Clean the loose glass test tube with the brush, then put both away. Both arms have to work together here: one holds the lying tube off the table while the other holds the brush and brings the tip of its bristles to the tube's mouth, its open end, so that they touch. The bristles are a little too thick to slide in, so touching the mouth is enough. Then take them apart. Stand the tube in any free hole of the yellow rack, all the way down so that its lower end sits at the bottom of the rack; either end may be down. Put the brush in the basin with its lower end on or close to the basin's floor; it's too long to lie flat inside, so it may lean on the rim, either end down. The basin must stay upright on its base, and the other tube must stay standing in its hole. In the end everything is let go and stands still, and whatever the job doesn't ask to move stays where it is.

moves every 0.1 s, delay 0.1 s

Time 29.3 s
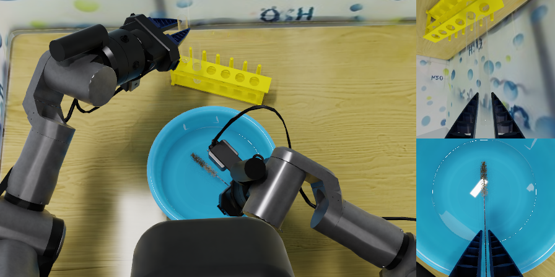C572 R519807318481596520573500569015e586744271 L493765390557557559429498571019e430737286

R500501498 L496500501
R500501498 L496500501
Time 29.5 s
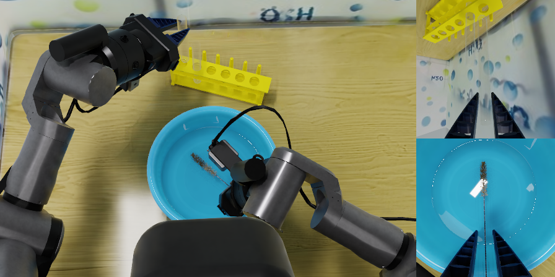C572 R519807318481596520573500569023e586744270 L492764390557557559429497571019e429737286

R500501498 L496500501
R500501498 L496500501
R500497498499500499505 L496500501
R500493498499500499505 L496501501
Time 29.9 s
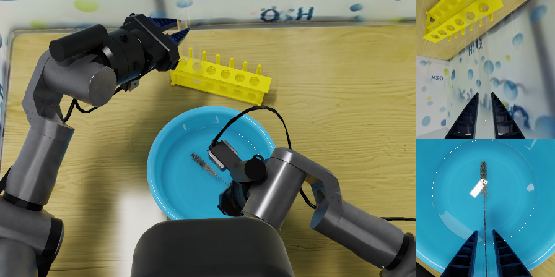C572 R519807318481596520573500569024e585744271 L493764390557557559429497571019e429737286

R499487500506500505509 L496501501
R499483501511501510507 L497501501
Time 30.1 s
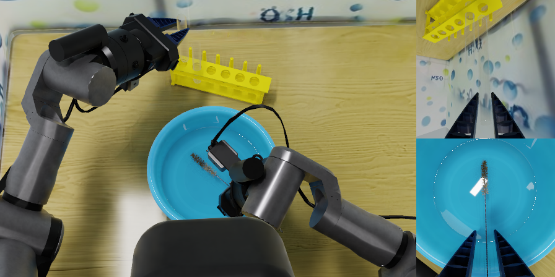C572 R518804318478595523572499569030e587744269 L492764390557557559429497571019e429737286

R503486498512502511516 L497501501
R502486498512502511513 L497500501
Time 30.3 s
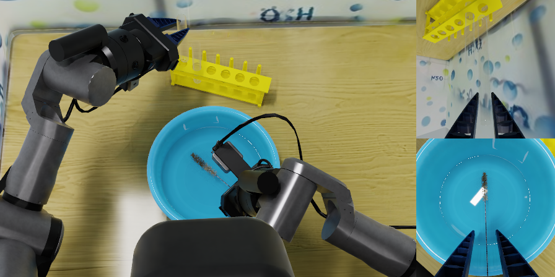C572 R518801319471590533573499568040e592743263 L492764390557557559429497571019e429737286

R503488497511502511522 L497500501
R502489498511502511517 L497500501e494496502
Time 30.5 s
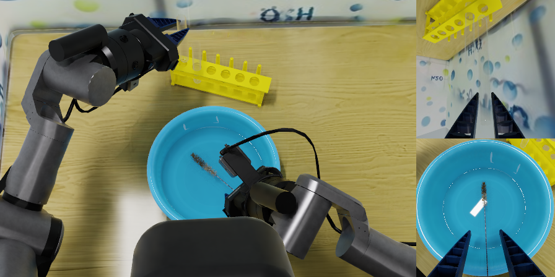C572 R517798319465585539574499568049e596742258 L492764390557557559429497571019e429737286

R503496496506501506509 L498500501e493496502
R503497496505501505520 L498500501
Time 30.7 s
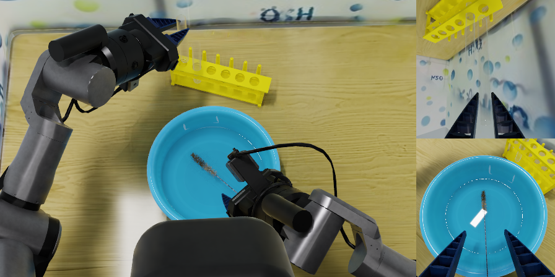C572 R518796319460580545574499567061e599741251 L492765390557557559429498571019e428736286

R501492500508501507519 L498500501
R502494497507501506510 L497499502
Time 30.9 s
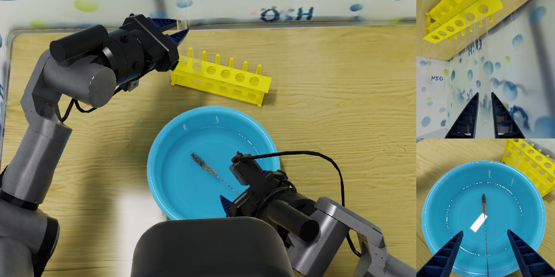C572 R517795319457575550575499566075e601740247 L492765390557557559429498571019e428736287

R502498497503501503500 L497499501
R502498498503501503521 L497499501
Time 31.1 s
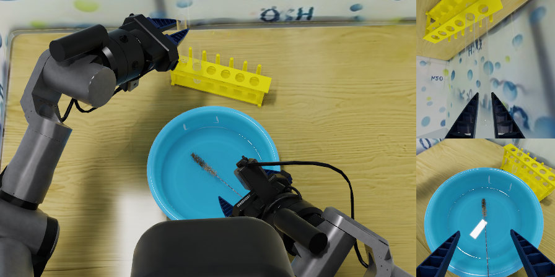C572 R518793318454571553575499566080e602740243 L492765390557557559429498571019e428736287

R501495500505501505521 L498500501
R502497498504501505511 L498500501
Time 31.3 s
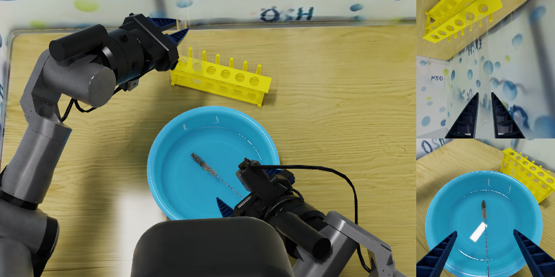C572 R517792319452568556576499566094e602739240 L492764390557557559429497571019e428736287

R502497499504501504500 L498500501
R502497499504501503500 L498500501
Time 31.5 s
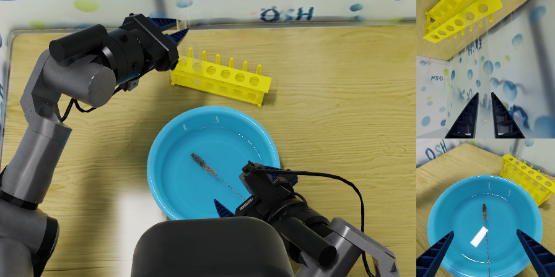C572 R517791319450564558576500565100e603739237 L492764390557557559429497571019e428736287

R502499499 L498500501
R501501499 L498500501
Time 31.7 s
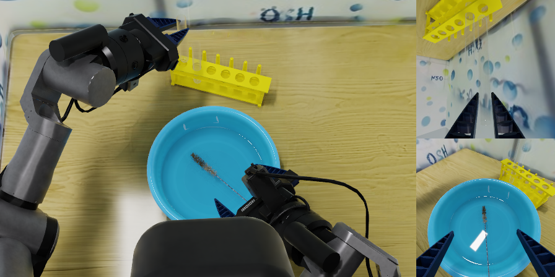C572 R518791318449562560576499565100e603739235 L492764390557557559429498571019e428736287

L498500501
L498500501
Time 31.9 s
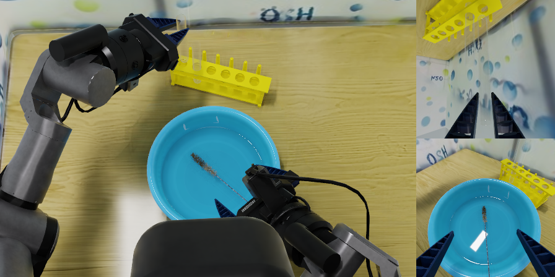C572 R518791318449562560576500565100e603738235 L492765390557557559429498571019e428736287

hold
hold
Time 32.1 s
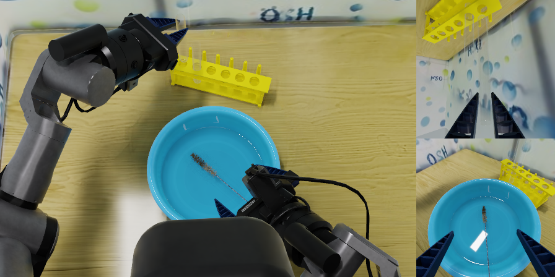C572 R518791318449562560576500565100e603739234 L492765390557557559429498570019e428736287

hold
L498500499
L497500497500500499490
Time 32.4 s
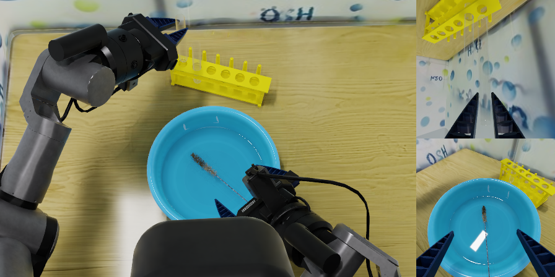C572 R518791318449562560576499565100e603739234 L492764390557557559429497570019e428736287

L498504497
L499508498
